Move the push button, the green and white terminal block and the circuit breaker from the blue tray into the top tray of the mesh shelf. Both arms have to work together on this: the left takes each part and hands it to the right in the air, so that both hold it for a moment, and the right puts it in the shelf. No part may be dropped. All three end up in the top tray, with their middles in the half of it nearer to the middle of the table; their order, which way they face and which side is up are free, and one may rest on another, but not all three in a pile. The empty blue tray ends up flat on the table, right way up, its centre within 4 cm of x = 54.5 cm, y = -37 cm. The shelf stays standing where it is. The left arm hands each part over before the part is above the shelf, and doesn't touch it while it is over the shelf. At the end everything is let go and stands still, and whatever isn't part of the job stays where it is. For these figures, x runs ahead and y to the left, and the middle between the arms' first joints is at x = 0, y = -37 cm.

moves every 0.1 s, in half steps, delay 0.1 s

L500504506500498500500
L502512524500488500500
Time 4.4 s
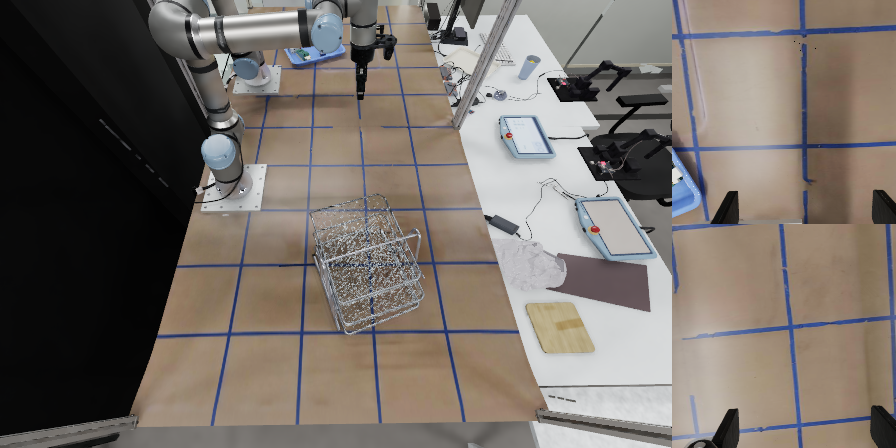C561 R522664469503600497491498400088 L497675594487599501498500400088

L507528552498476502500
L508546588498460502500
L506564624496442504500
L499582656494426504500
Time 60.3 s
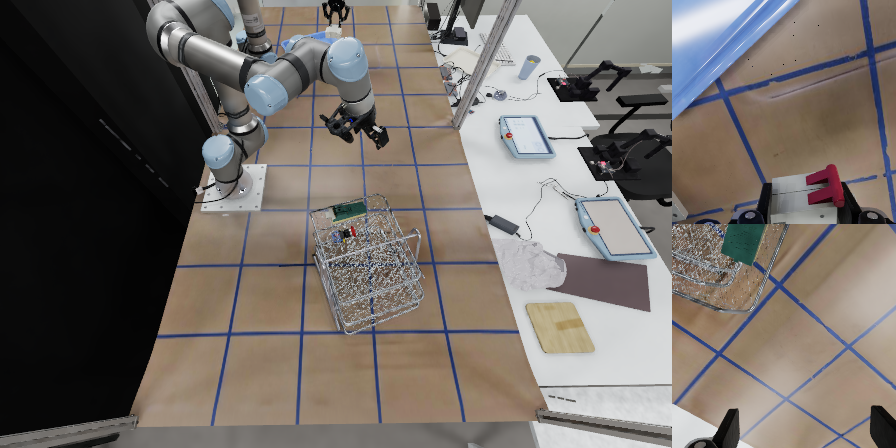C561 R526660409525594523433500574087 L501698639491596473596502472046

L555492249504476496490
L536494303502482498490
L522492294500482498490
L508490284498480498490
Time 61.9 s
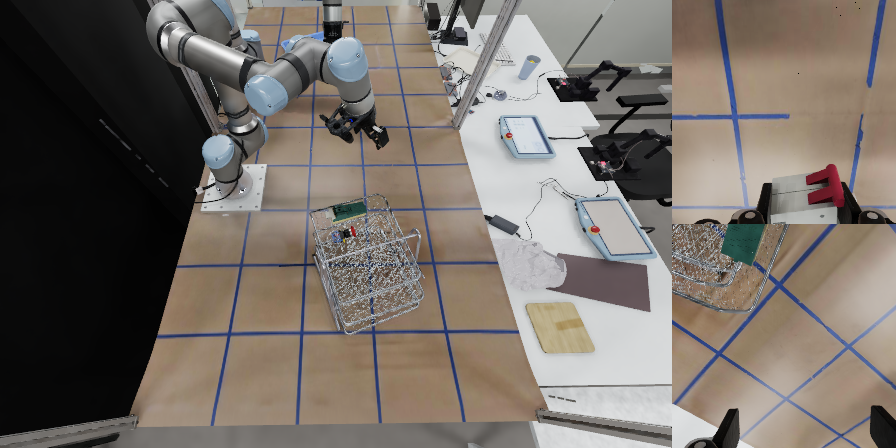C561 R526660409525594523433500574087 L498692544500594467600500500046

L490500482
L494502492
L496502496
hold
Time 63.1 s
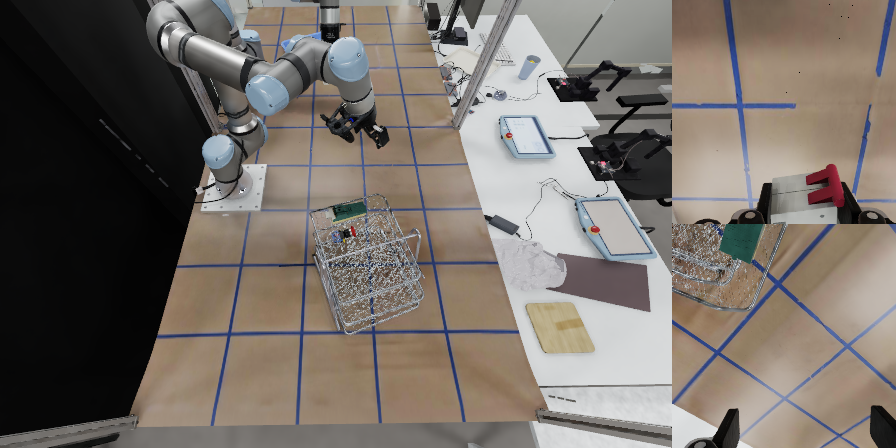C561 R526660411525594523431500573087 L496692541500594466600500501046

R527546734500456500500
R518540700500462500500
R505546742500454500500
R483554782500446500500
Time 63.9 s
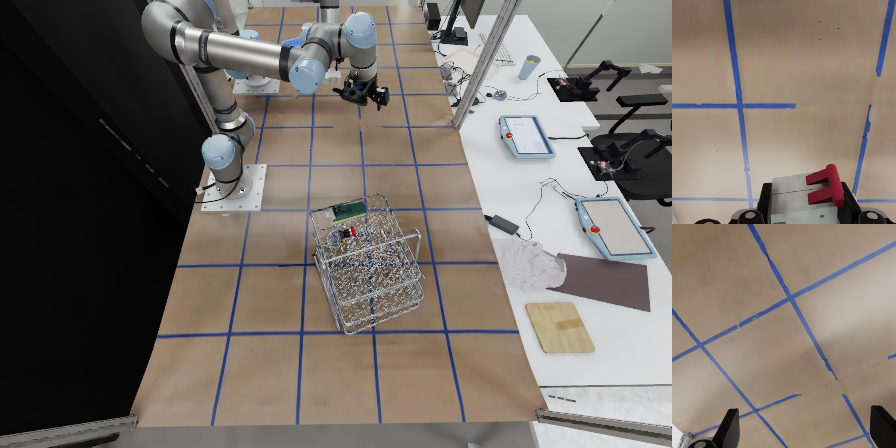C561 R528670463516594530411500545087 L496692541500594466600500500046

R405552770500448500500
R416542720500456500500
R391546736500452500500
R372546731500452500500
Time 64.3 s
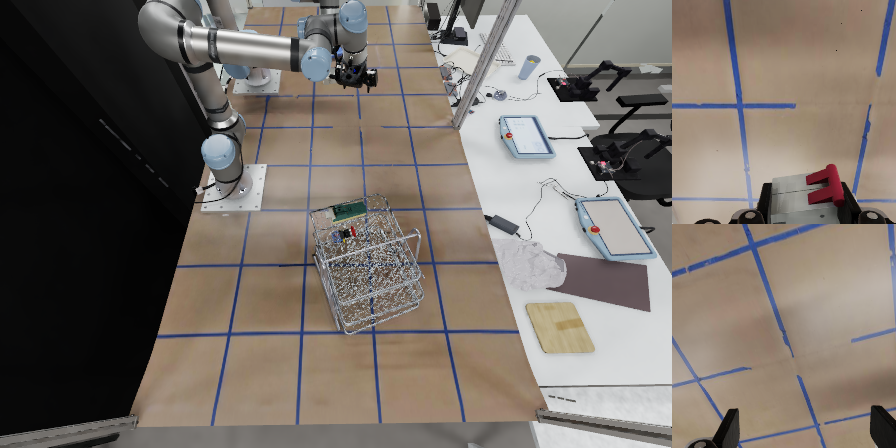C561 R519676492509594533404500527087 L496692541500594466600500500046

R393538680500462500500
R385536672500462500500
R391532646500468500500
R408526618500474500500
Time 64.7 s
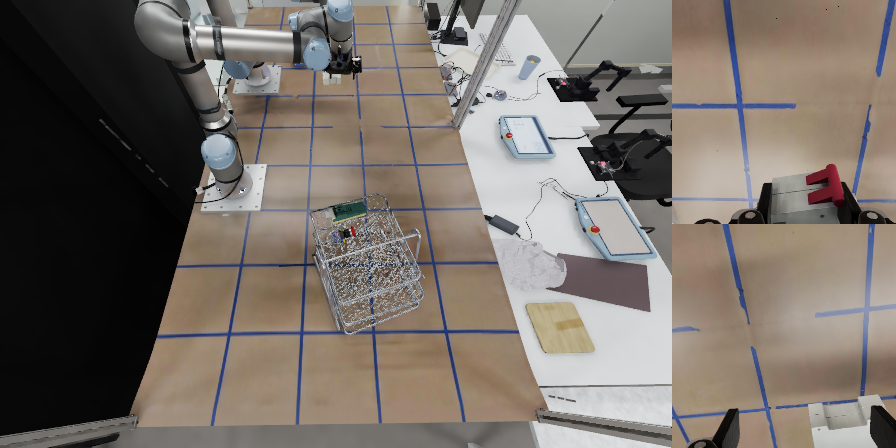C561 R506680516504594534400500510087 L496692541500594466600500500046

R434520581500482500500
R459512549500488500500
R476508524500494500500
R488504512
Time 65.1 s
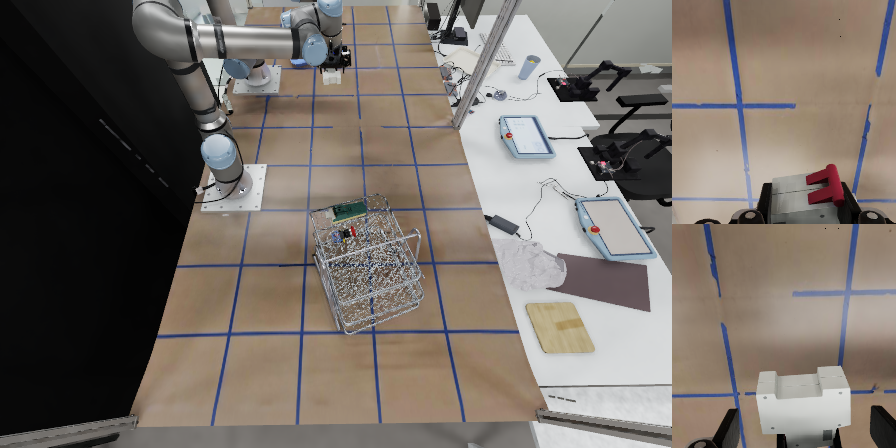C561 R497683528501594534400501501087 L496691541500594466600500501046

R494502506
R496502502
hold
hold
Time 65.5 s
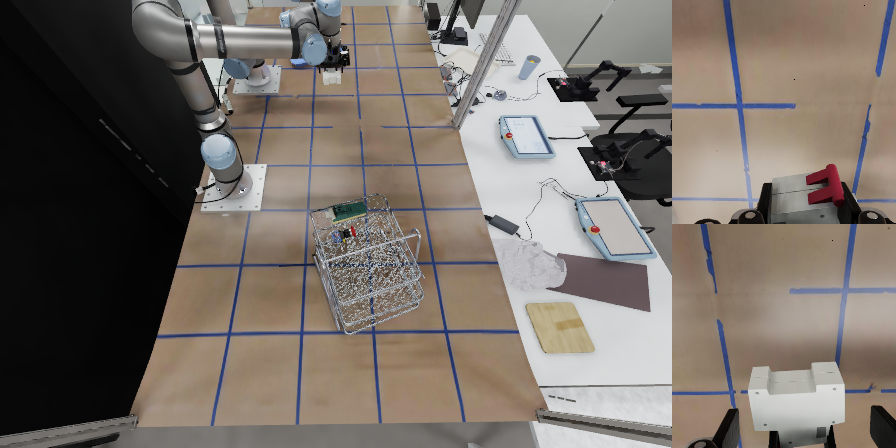C561 R496683529500594534400501500087 L496691541500594466600500501046

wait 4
L500494494500504500490
L500488488500506500490
L498482482500510500490
L498480478500514500490
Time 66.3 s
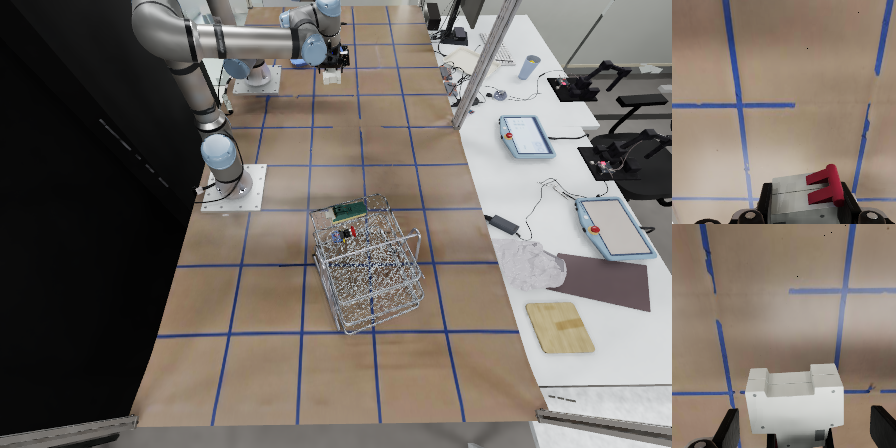C561 R496683529500594534400500500087 L496691541500594466600500500046

L498470482500512500490
L498460486500508500490
L498456492
L498458494
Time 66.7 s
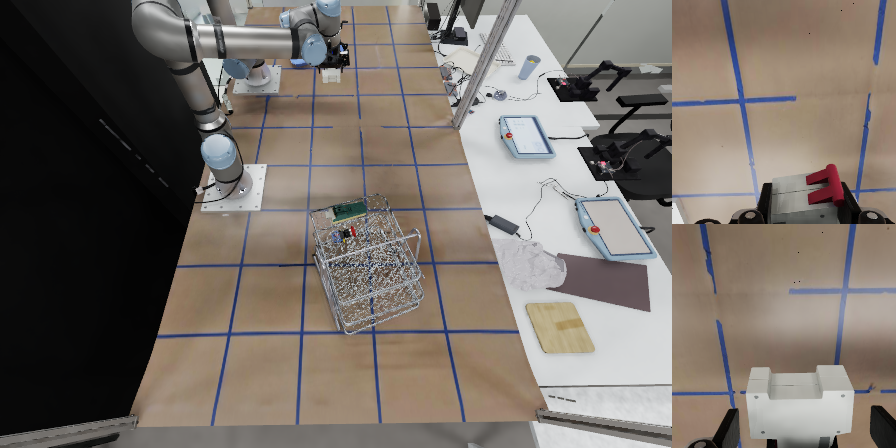C561 R496683529500594534400501500087 L496687539498594466600500495046

L498464496
L498470496
L498480498
L498486498500500500460
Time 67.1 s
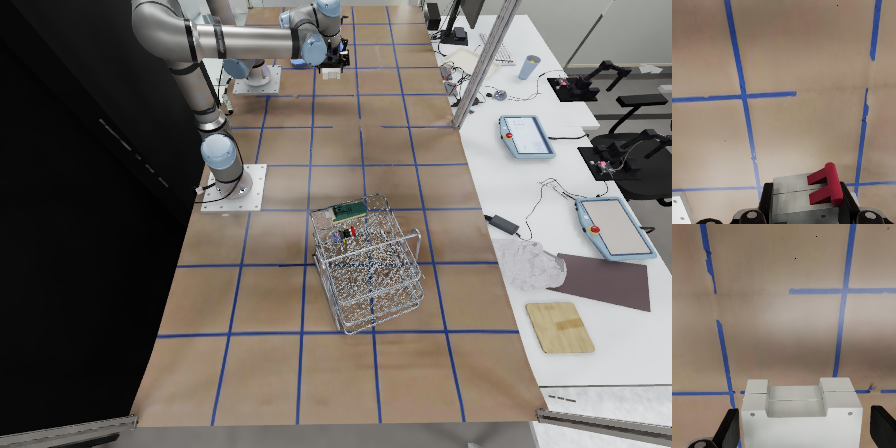C561 R496683529500594534400501500087 L496683538498594466600500495044

L498492498500500500460
L498496498500500500460
L498498498500500500460
hold
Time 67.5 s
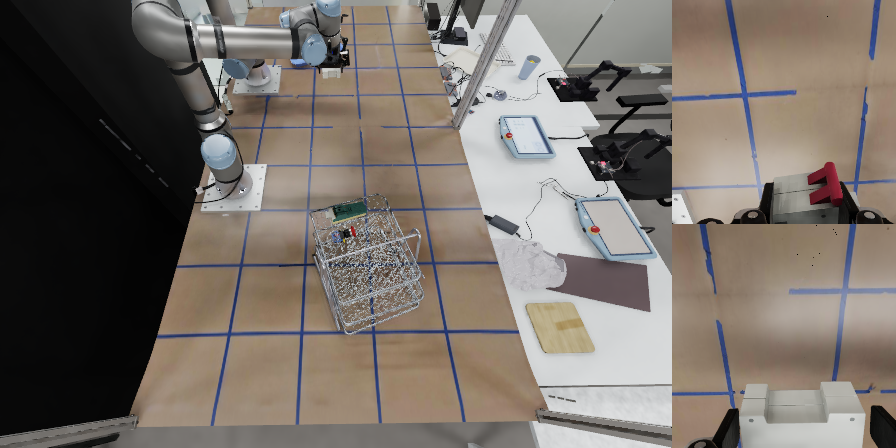C561 R496683529500594534400500500087 L495682538498594466600500495044

hold
R500500500500500500460
R500500500500500500460
R500500500500500500460
hold
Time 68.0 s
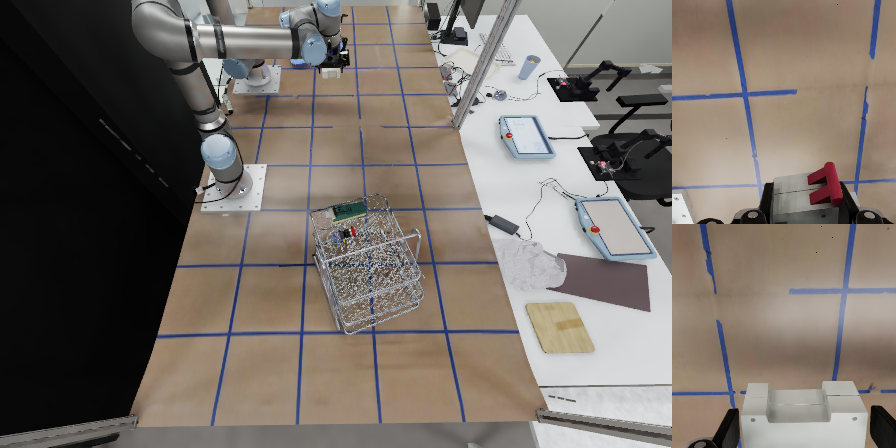C561 R496683529500594534400501500082 L495682538498594466600500495044

R500500500500500500460
R500500500500500500460
R500500500500500500460
R500500500500500500460 L502498500500500498520
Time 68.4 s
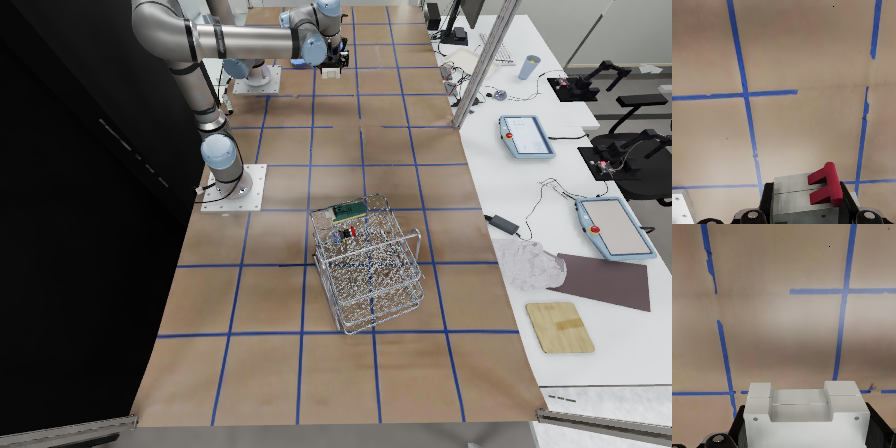C561 R496683529501594534400501500074 L495682538498594466600500495044

L502498500500500498520
R500498500 L502498500500500498520
L502498500500500500520
R500488482 L498488518500500500516
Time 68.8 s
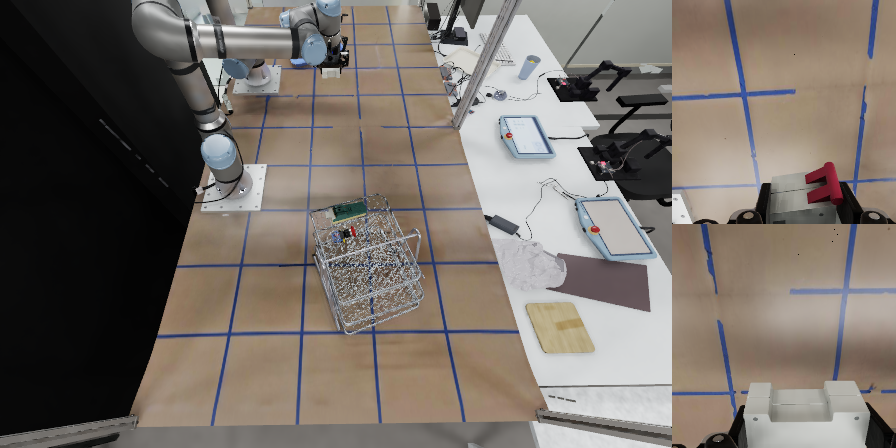C561 R496683529501594534400501500074 L496681538499594466600499495055

R501476466 L499478538
R501464448 L499466554
R501456436 L499460566
R501464448 L499468552
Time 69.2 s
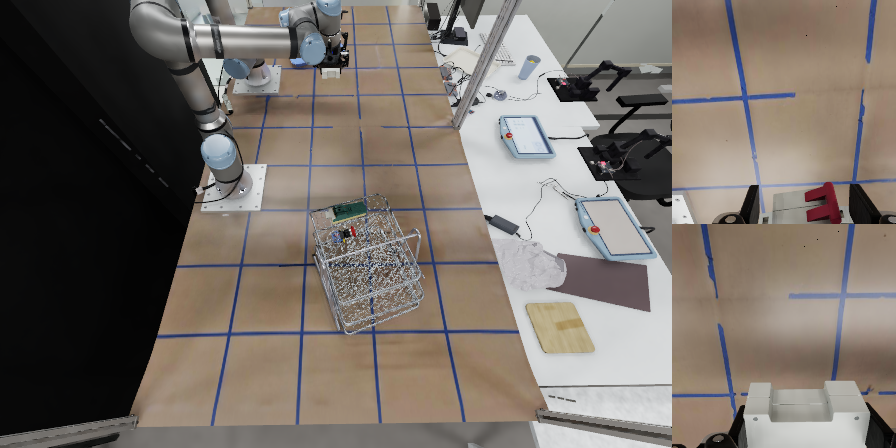C561 R496681525500594534400500500074 L495679541499594466600499495063

R501474464 L499478538
R502484480 L498486522
R502490490 L498494512
R502494496 L498496506
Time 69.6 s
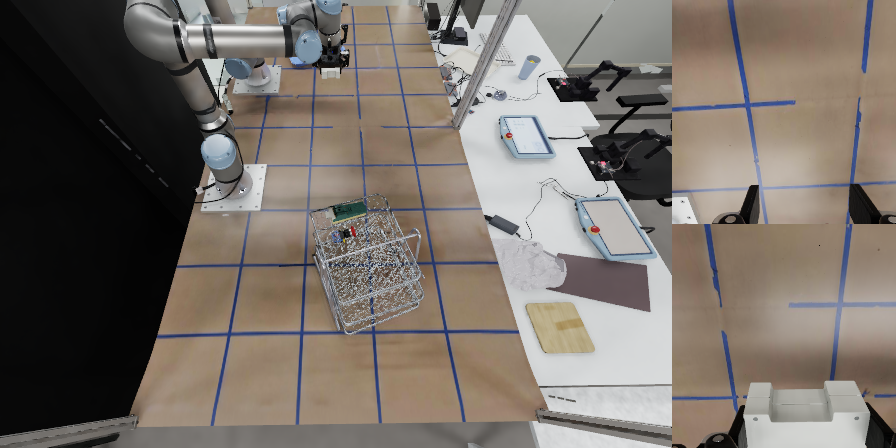C561 R496678520500594534400500500074 L495676546499594466600499495063

hold
hold
R500502504
R500502504
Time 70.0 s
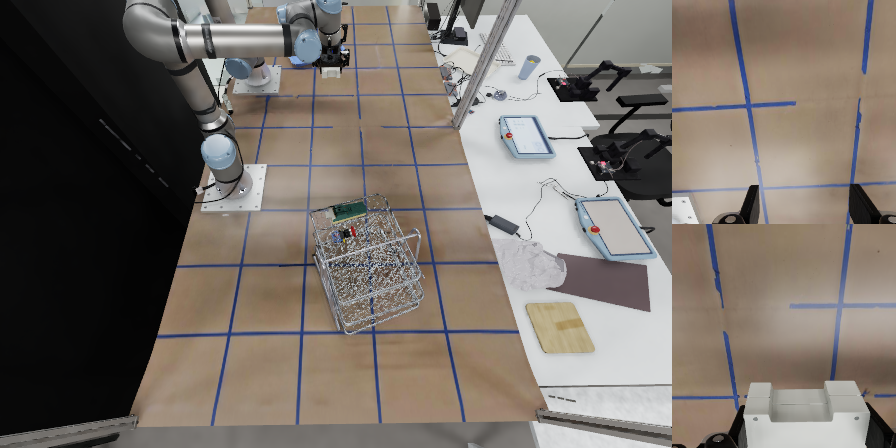C561 R496677519501594534400501500074 L495675547499594466600499495063

R500502504
R498502504
R498504502
hold
hold
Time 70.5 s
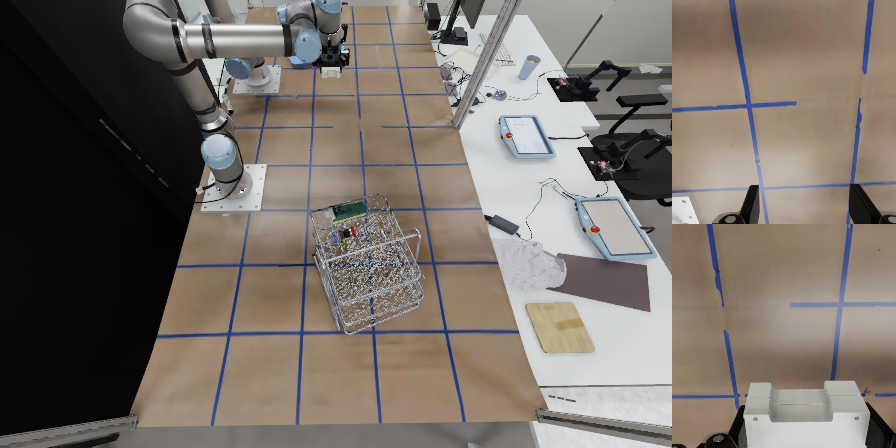C561 R496677520501594534400501500074 L495675547499594466600500495063

hold
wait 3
R510500490500502500490
R533504467500510500490
R569510431500522500490
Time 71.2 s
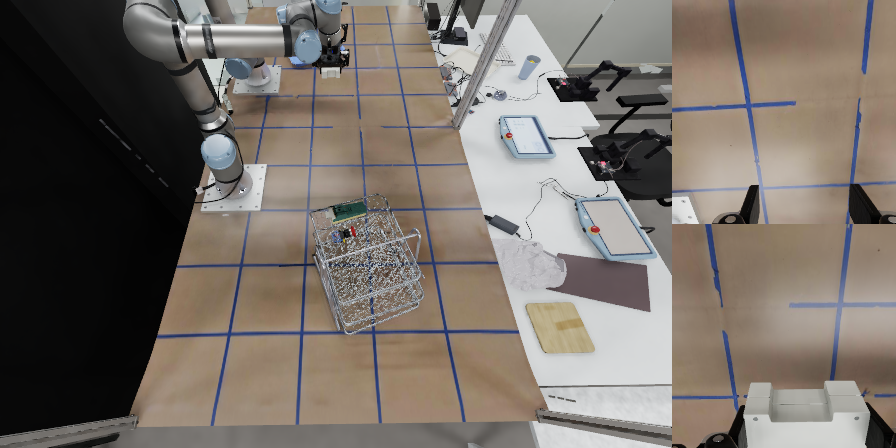C561 R496677520501594534400501500074 L495675547499594466600499495063

R610518382500536502490
R647526327500550500490
R674532269500564500490
R640524305500552500490
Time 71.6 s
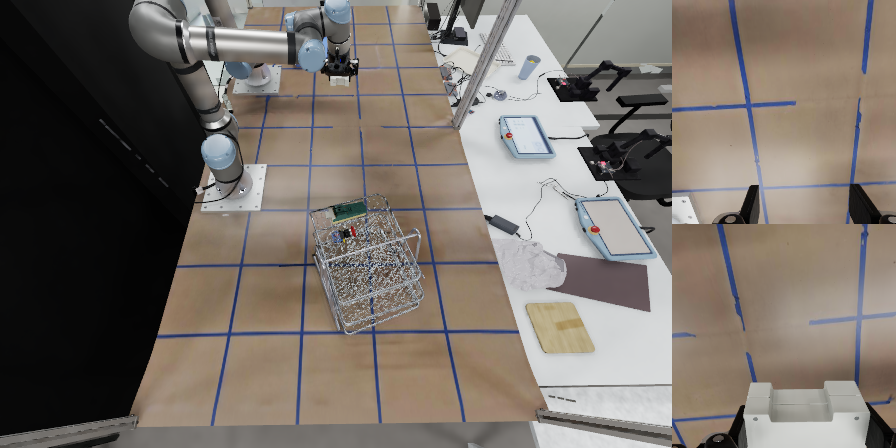C561 R507680507504594534401500513074 L495675547499594466600499495063

R645530261500560500490
R602522318500544500490
R609528262500556500490
R580520314500544500490
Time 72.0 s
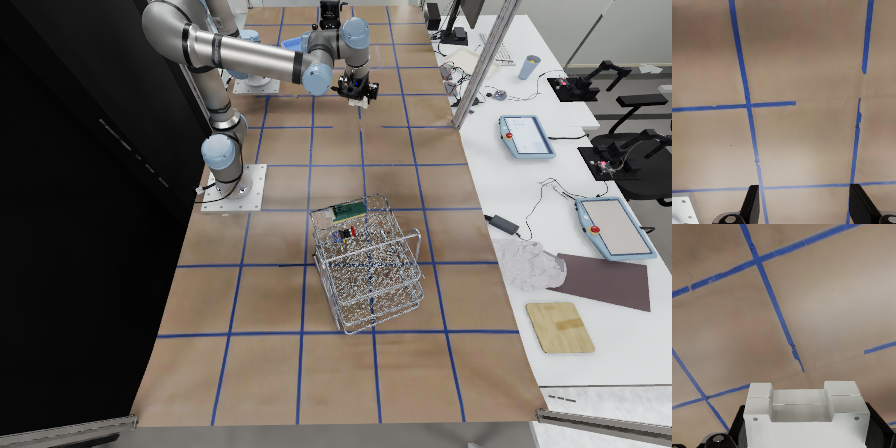C561 R524683481512594532407500536074 L495675547499594466600499495063

R585528248500558500490
R562520303500544500490
R561528237500558498490
R542522295500544498490
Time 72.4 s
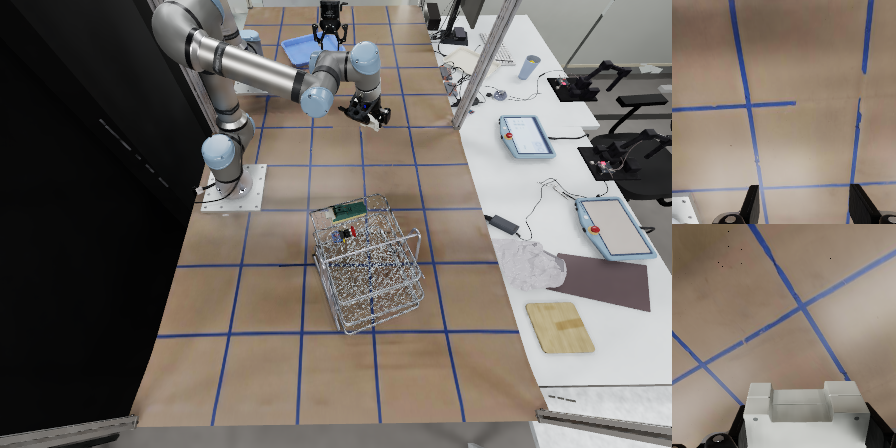C561 R534687455518594528416499554074 L495675547499594466600499495063

R535528231500556498490
R522522292500544500490
R507530236500554500490
R502522296500542500490
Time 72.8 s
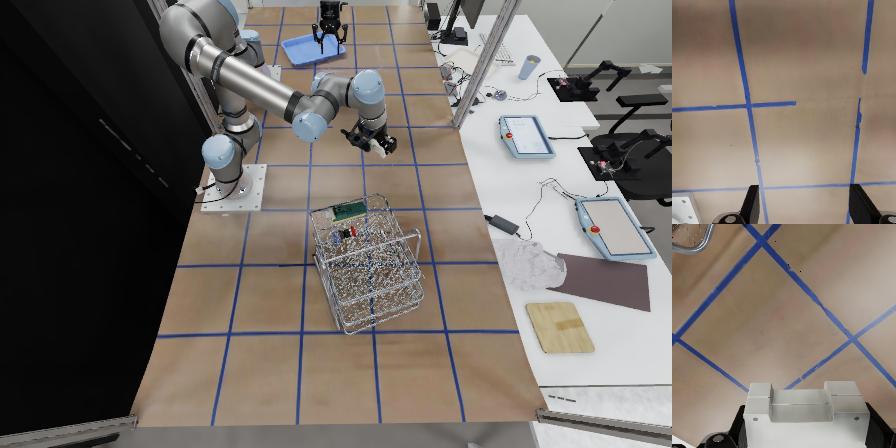C561 R539690427524594524429500571074 L495675547499594466600499495063

R485526248500552500490
R465530219500558498490
R466524269500548498490
R449526259500550498490
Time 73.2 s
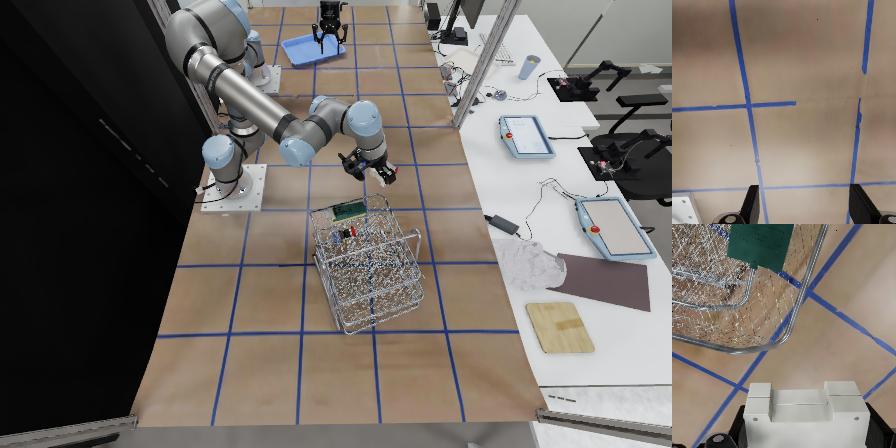C561 R538694398528594519445500584074 L495675547499594466600499495063

R440524275500548498490
R434522293500544500490
R443518333500536500490
R460512387500524500490
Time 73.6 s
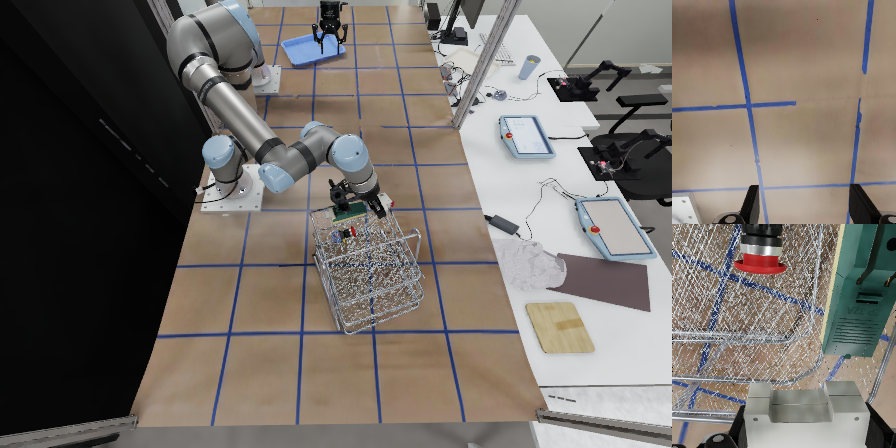C561 R531697371531594513463500593074 L495675547499594466600499495063

R475506430500514500490
R487502462500508500490
R494498480
R498498490
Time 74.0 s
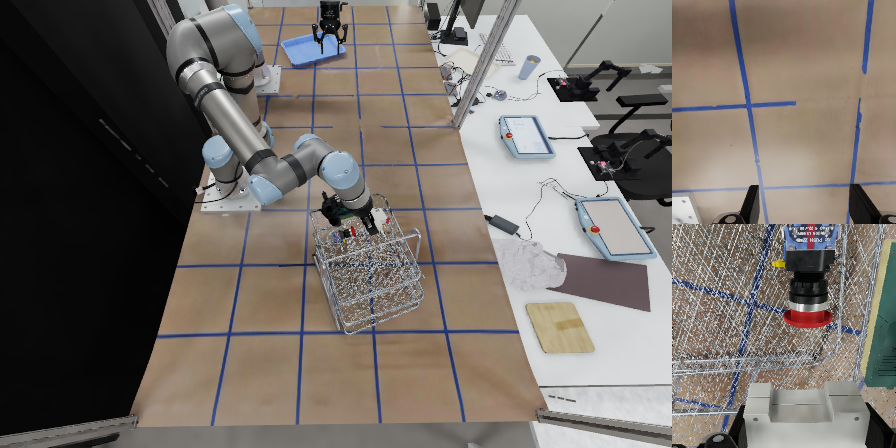C561 R527698360532594511470499596074 L495675547499594466600499495063

R500496494
R502498496
hold
hold
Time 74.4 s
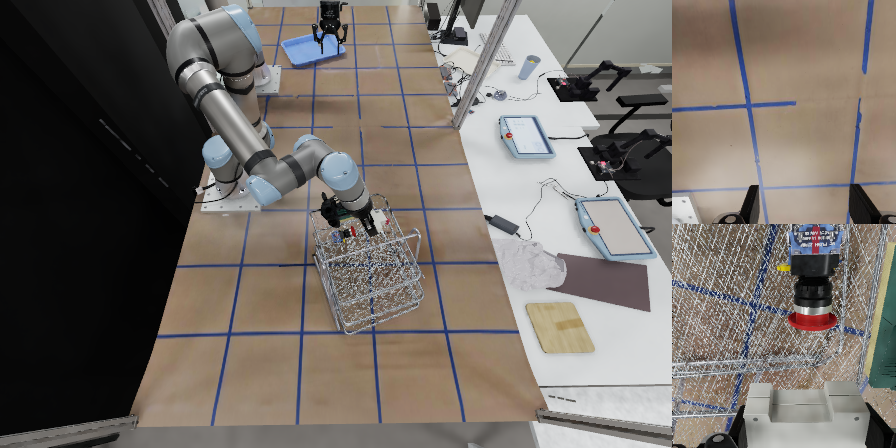C561 R527698359532594510471500596074 L495675547499594466600499495063

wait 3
L504502506
L516510522500494504500
L537520547500486508500
L560534583500476514500
L580548620500466520500
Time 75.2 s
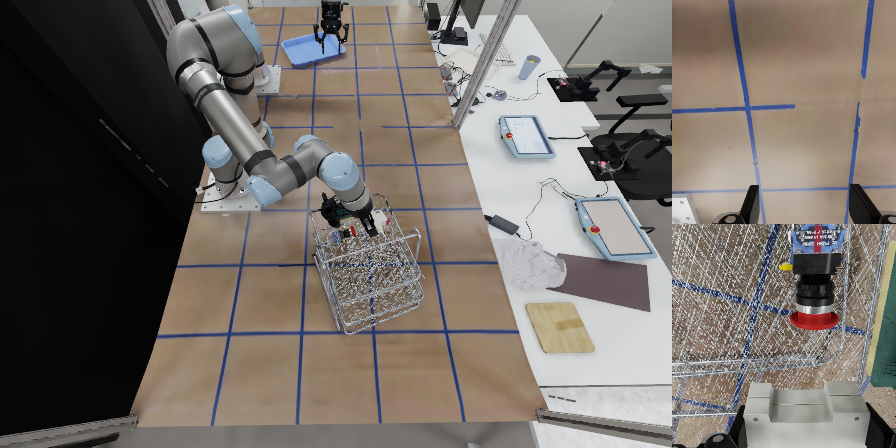C561 R527698359532594510471500596074 L497677549498594466600501497063

L597560660501456526500
L606572700501446530500
L607584738499436536500
L580566694499448528500
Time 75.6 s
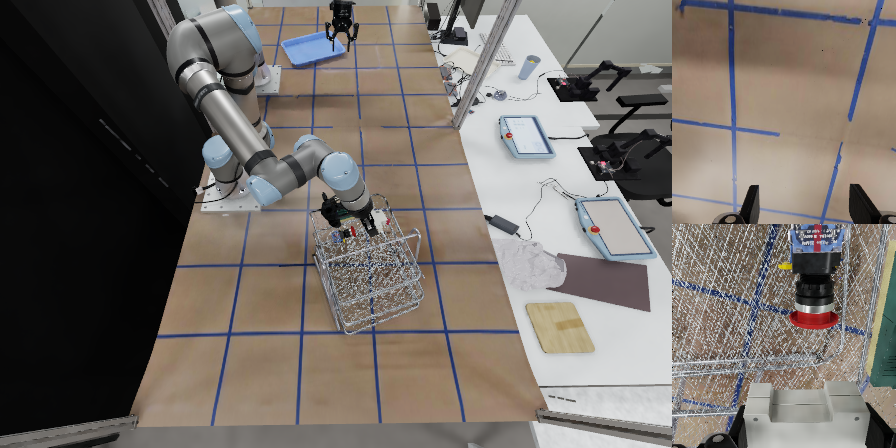C561 R527698359532594510471500596074 L508684567495594466598511514063

L572574723497444530500
L559582751493438534500
L542566705493450526500
L531578743491440532500
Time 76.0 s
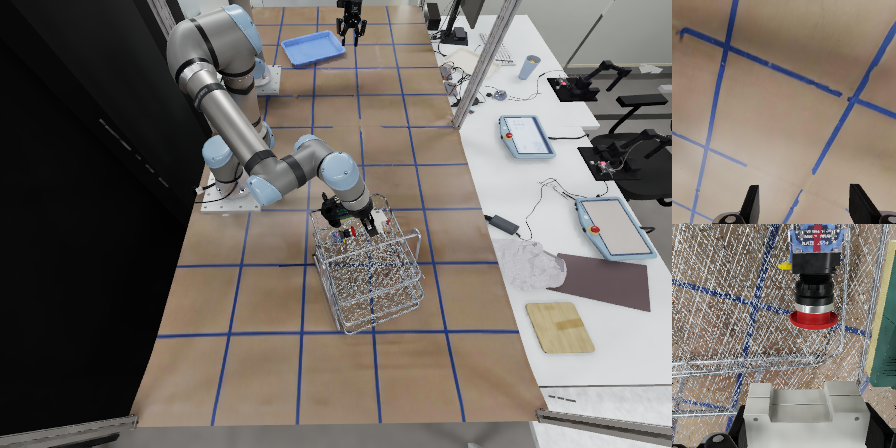C561 R527698359532594510471500596074 L518693594491592463590524536063

L511586774487432534500
L504570724489444528500
L483580756485436530500
L480558688486452522500
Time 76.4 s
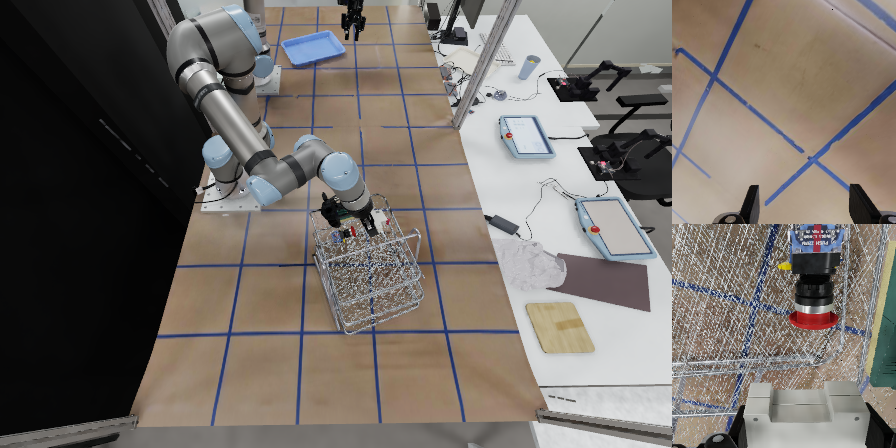C561 R527698359532594510471500596074 L520702623489589456574537556063

L458570727483444526500
L429582757479434528500
L436568713480446524500
L409578736477436526500
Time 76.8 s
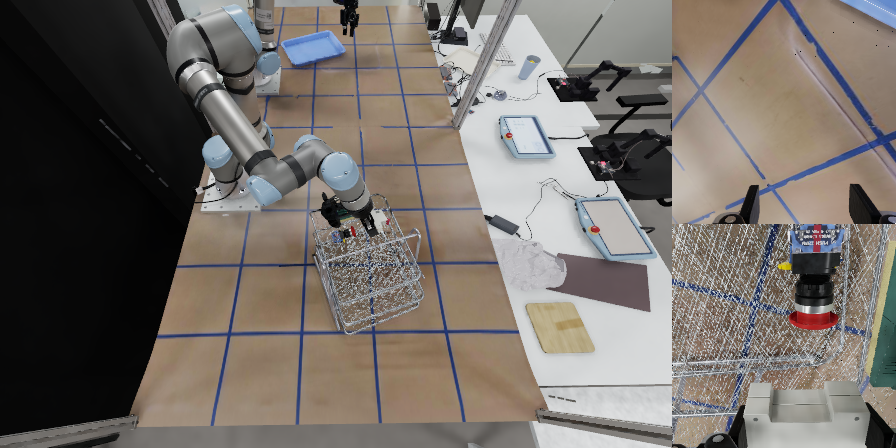C561 R527698359532594510471500596074 L516711651491585448555548568063

L381582746473430527500
L398566694478444520500
L372572705474438521500
L348574703470436521500
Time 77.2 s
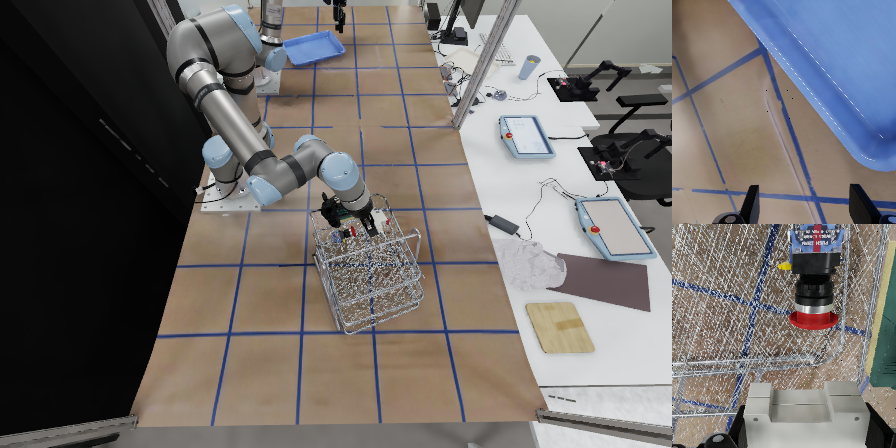C561 R527698359532594510471500596074 L504720678497578438530560574063

L375560658476448516500
L355562661472444515500
L341564653472442515500
L325566649468440513500
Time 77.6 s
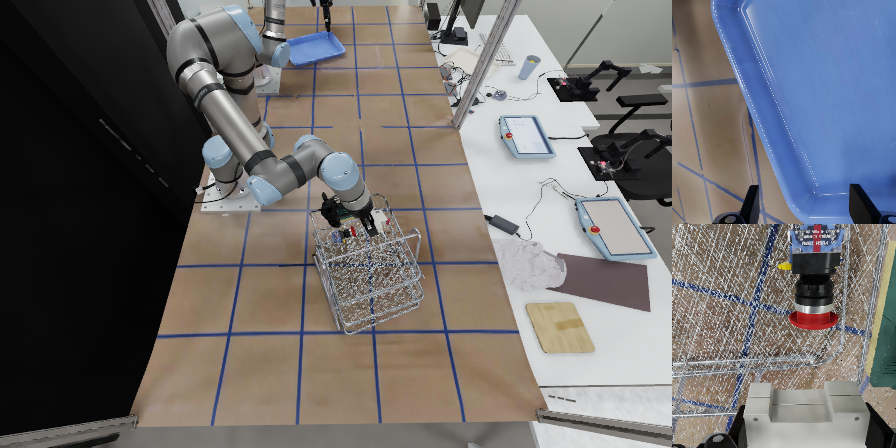C561 R527698359532594510471500596074 L488728699507571430508569572063

L319566640468440511500
L324560619470444509500
L344552597474452507500
L371542573478460504500
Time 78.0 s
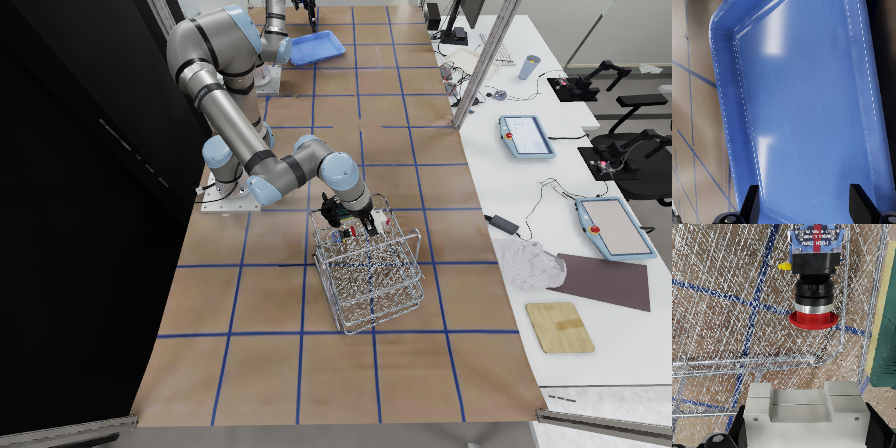C561 R527698359532594510471500596074 L467736716522563425488578562063

L405530550484470504500
L439520531490482502500
L464510519494490502500
L482506510498494500500
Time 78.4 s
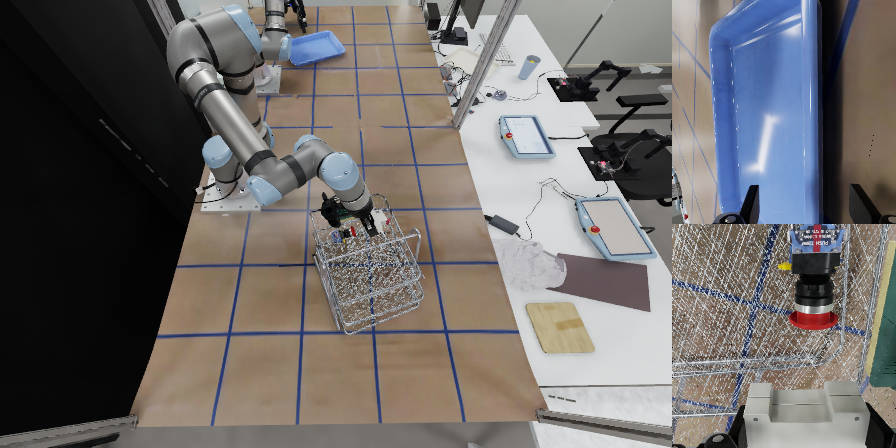C561 R527698359532594510471500596074 L454740723531558424479582554063

L492502506
L496502502
hold
hold
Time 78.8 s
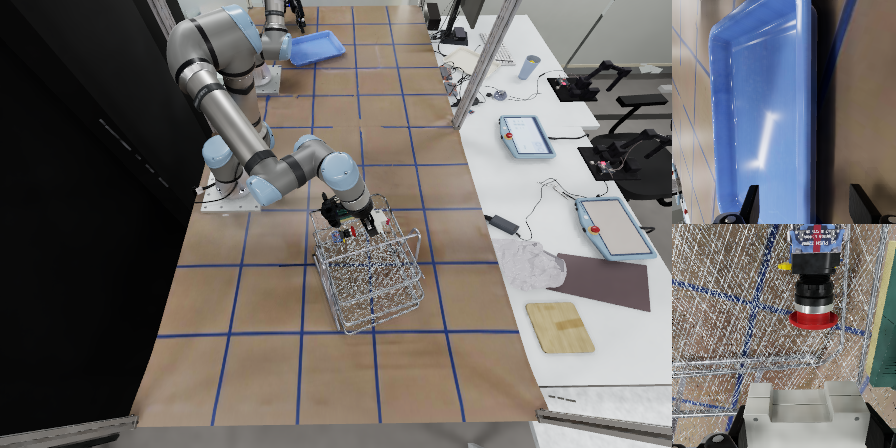C561 R527698359532594510471500596074 L453740724532557425478582553063

hold
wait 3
R500510500 L502504492500502500464
R500520500 L506508482500502500464
R500532500 L508512476500502500464
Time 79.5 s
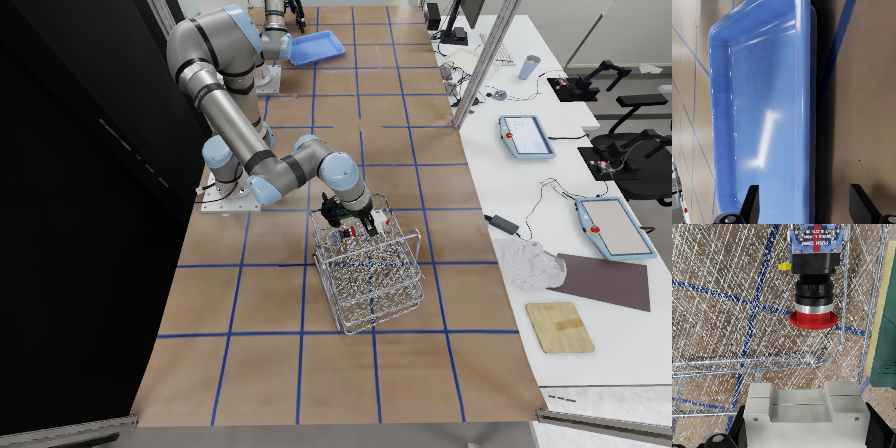C561 R527698359532594510471500596074 L453740724532557425477582553063

R498540500 L511516470
R498546500 L513518468500502500479
R498548500 L513520468500500500494
R500548500 L513522468
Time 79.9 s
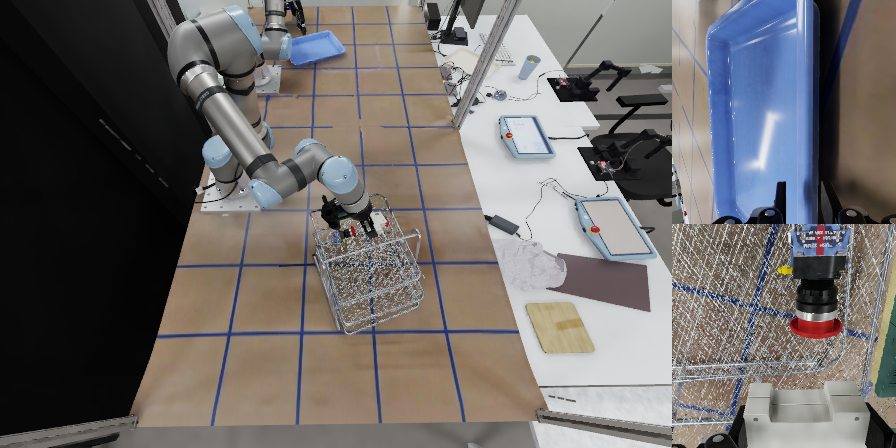C561 R527702359532594510471500596074 L454743721532557424478582553027

R500548500 L513522468
R500548500 L515522468
R500548500 L515522468
R500542500 L513518474
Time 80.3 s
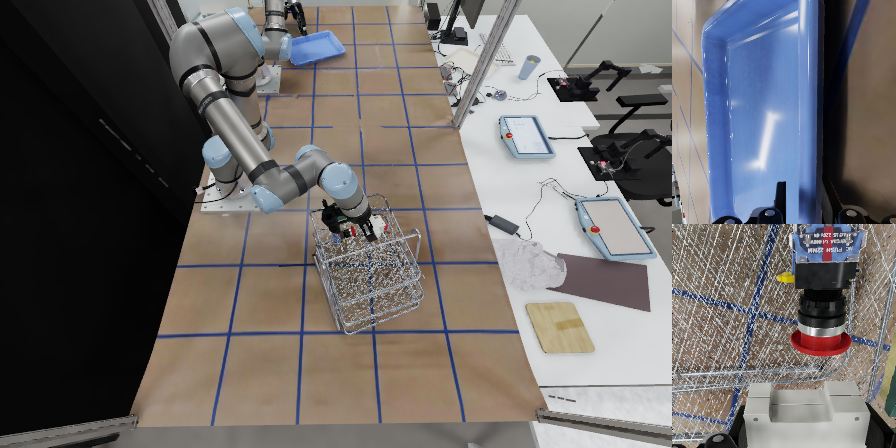C561 R527707359533594510471500596074 L455745717532557424478582552027

R500536500 L512514478
R500526502 L508510486
R500518502 L506506490
R500512502500500500514 L504502494500502500473
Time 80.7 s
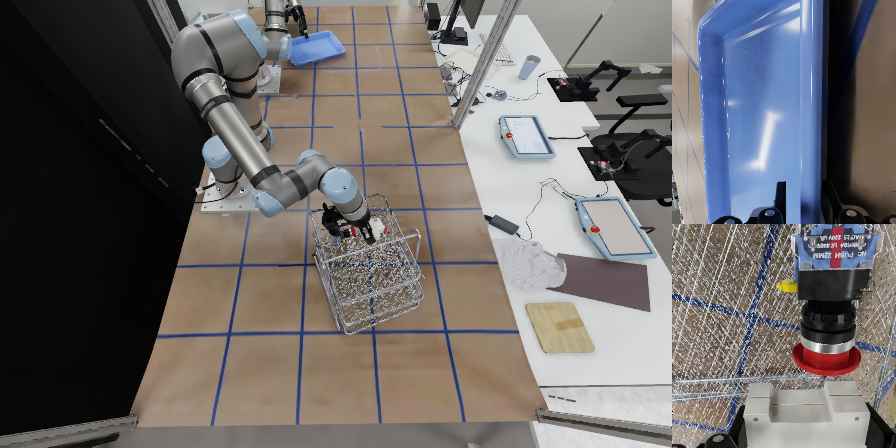C561 R527711359533594510471500596074 L456748714532557424478582552027

R500510502500500500512 L502500496500502500473
R500508502500500500512 L502498498500502500473
R500506502500500500512
R500474500500500500512 L502470500500500500486
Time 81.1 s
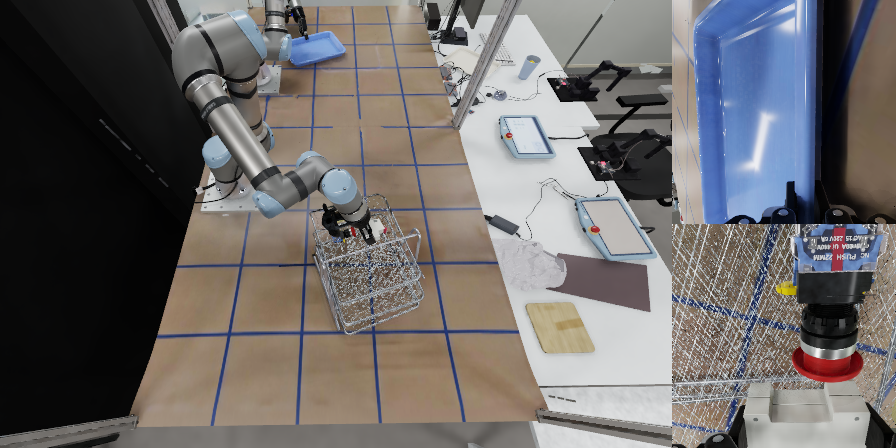C561 R527712359533594510471500596081 L457748713532557424478582552014

R500442500 L502440500500500500488
R496402508 L520402490502502500488
R494368516 L538374477502504500488
R489364534 L569368455502508500490
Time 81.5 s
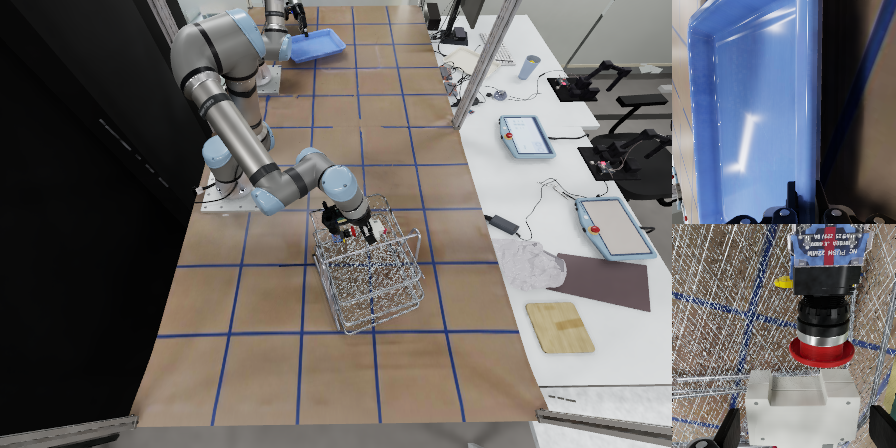C561 R527707360532594510471500596086 L457742713531557424478582552013

R485368548 L595372436500512500490
R481374558 L614380420500514500490
R485406546 L593412434500512500490
R485410550 L601414430500512500490
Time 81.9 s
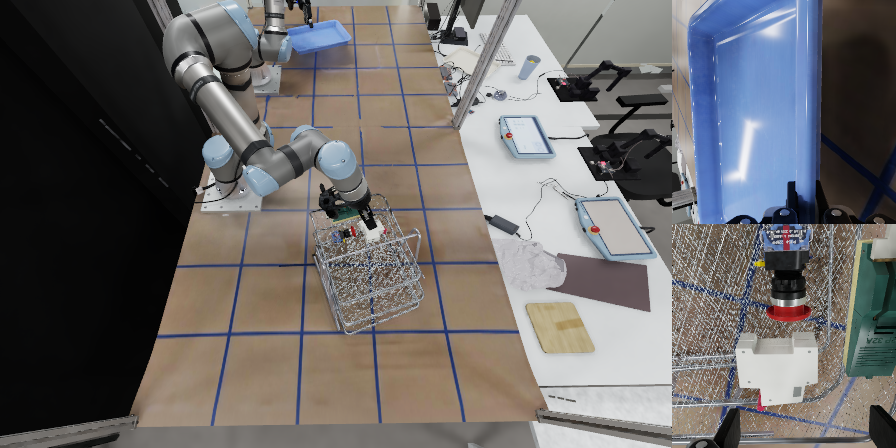C561 R525692365532594510471500596086 L467727706528557423480582554013

R483410552 L605414428500514500490
R481402558 L618406420500514500490
R481396564 L628400413500516500490
R485416550 L601422432500512500490
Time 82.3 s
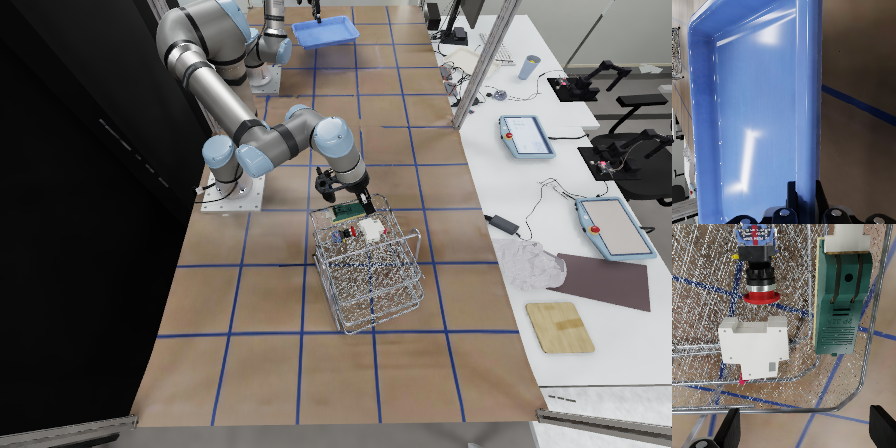C561 R523682371532594510471500596086 L480717697523557421484582554013

R483414550 L603420430502514500490
R485422546 L593426436502512500490
R485424546 L593428436502512500490
R489440534 L569444453500508500490
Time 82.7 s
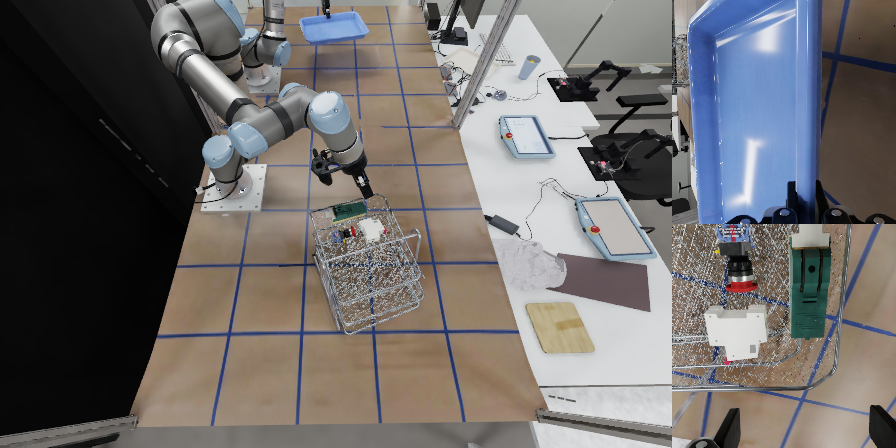C561 R521672377532594510471500596086 L493707688519557420487582556013

R492458524 L547462469
R494474514 L526478483
R496484506 L514488492
R498488504 L506494496
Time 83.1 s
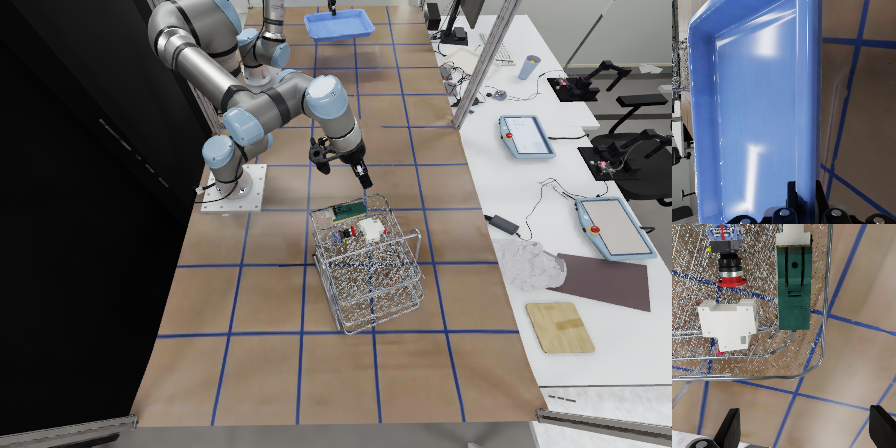C561 R520667380532594510471500596086 L499702684516557420488582556013

R498490502 L504496500
R500492500
R500496500
hold
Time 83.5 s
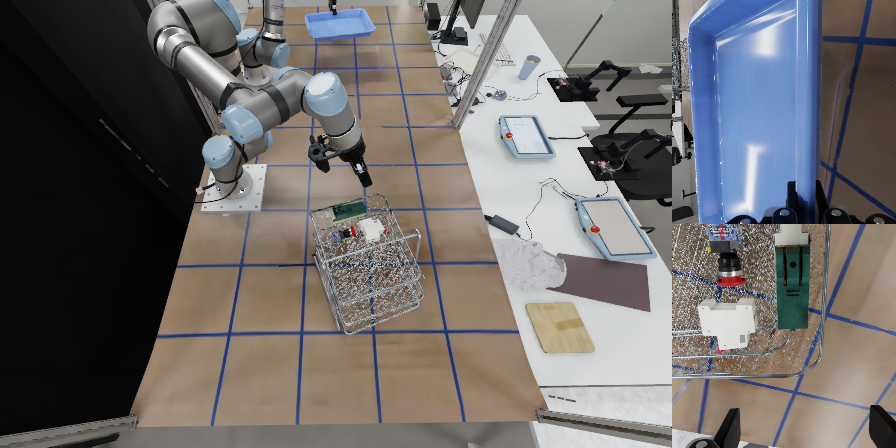C561 R520666381533594510471500596086 L500701683516557419488582556013

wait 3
L506506494
L526520477502502502490
L553540451504502502490
L586562414506504504490
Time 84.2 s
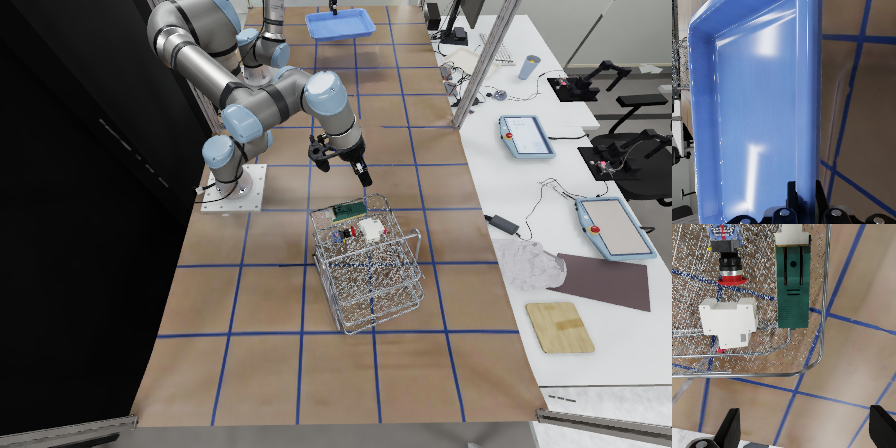C561 R520666381533594510471500596086 L501702683516558420488582556013

L618586374508506504490
L641604329510508504490
L615586354508506504490
L620592318508506504490
